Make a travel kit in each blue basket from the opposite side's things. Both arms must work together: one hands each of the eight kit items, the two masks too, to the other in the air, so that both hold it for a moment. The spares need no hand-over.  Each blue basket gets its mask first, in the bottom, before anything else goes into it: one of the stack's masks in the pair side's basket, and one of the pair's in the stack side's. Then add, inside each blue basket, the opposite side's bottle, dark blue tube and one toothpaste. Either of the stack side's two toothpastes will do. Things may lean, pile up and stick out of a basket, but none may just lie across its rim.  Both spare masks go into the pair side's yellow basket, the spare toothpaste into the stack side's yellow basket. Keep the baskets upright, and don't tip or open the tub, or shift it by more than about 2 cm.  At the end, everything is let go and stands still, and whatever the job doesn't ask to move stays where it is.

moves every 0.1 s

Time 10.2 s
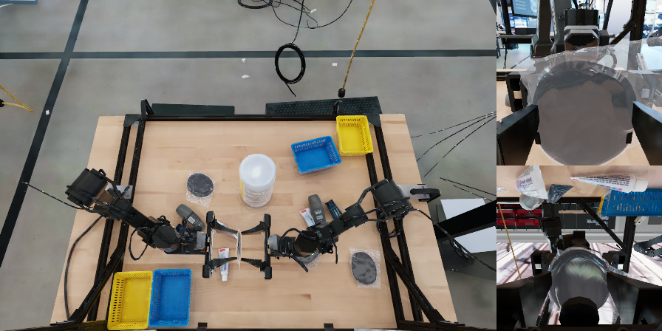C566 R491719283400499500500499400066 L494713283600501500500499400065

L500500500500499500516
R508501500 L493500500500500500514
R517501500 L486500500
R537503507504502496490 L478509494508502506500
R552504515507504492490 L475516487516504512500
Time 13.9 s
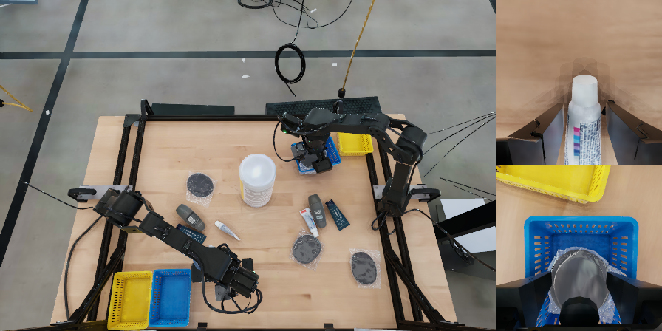C566 R560744368523597507526501403066 L480750268500600501400500491027

R500503500500501501514 L500502500500500500471
R500502500500500500507 L500501500500500500477
R500500500500500500506 L500501500500500500478
L500501500500500500478
hold
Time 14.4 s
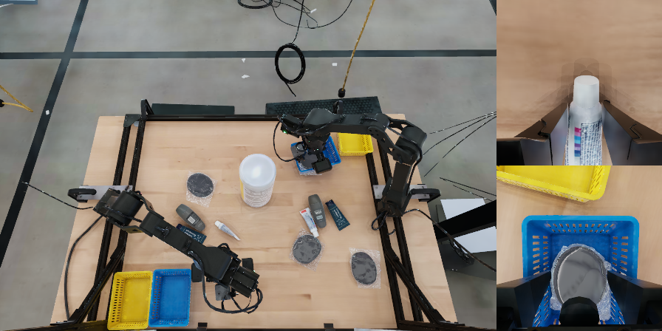C566 R560744368522597507526501403072 L480750268500600500400500491024

hold
R501492500 L499498500
R501484499 L499496500
R501468491502499503500 L502488500500499498490
R501457483504499505500 L505480500499498495490
R488465462510498513476 L512480500496491485490
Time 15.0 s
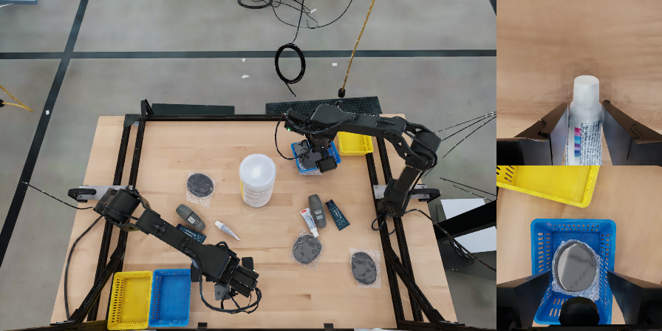C566 R560733365518598510526505404072 L480747268502600500401502490024

R476478445515497520476 L518485502493485477490
R466488439517497529484 L519489503490482474490
R462489441516497534500 L519488503488482474490
R460492445511497537500 L514488504487482476490
R460493447507496538500 L513487505486482476490
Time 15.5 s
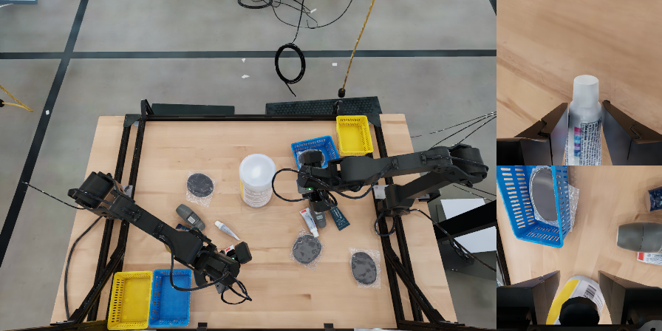C566 R545726337470589534519541411048 L489741269544589492416538460024

R462494453503496538500 L512486505484483477490
R465494457499497536500 L512486506483484478490
R468494463495497533500 L510485507482484478490
R471495466494496529500 L508484507481484479490
R473496470493496526500 L506482508480485479490
